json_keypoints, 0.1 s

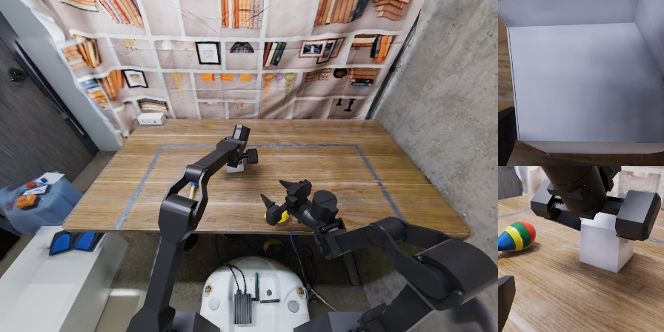R 382 -47 131, 75 65 -11, 65 -76 -1, 86. L 594 99 66, 64 10 -76, 14 -99 -2, 86. Camera -3 30 641, 70 1 -72, 0 -100 -1
{"right": {"points": [292.3, -125.5, 144.2, 347.8, -7.3, 131.7, 417.1, -87.6, 130.9]}, "left": {"points": [517.2, 86.5, 157.5, 601.1, 46.5, 64.9, 586.0, 151.4, 66.6]}}

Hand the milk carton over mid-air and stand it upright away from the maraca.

{"right": {"points": [292.3, -125.6, 144.1, 347.8, -7.4, 131.6, 417.1, -87.6, 130.8]}, "left": {"points": [520.5, 87.2, 153.7, 604.5, 46.6, 61.5, 589.8, 151.6, 62.9]}}
